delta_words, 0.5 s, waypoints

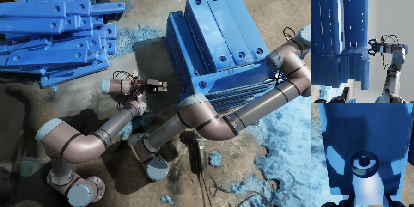R 683 874 464, 36 93 8, -21 0 98, 46. L 51 887 350, 100 0 -1, 0 -100 0, 57. Camera 1265, 0 96 29, 100 0 0

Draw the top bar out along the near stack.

R left 29 down 3 near 24 tipnear 1 cw 3 tipleft 7 close 1 L right 0 close 1
